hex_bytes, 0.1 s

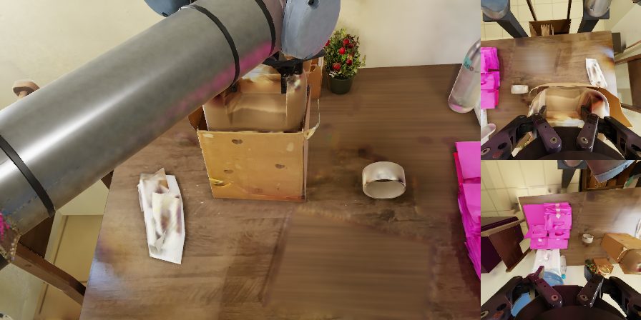R 411 383 342, 3 88 48, -100 -2 10, 87. L -23 533 529, -1 100 -1, -99 -1 13, 76. Camera 814, -8 81 58, 99 10 0

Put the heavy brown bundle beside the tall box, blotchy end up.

8008008008008008000148007FE7B3800800800000
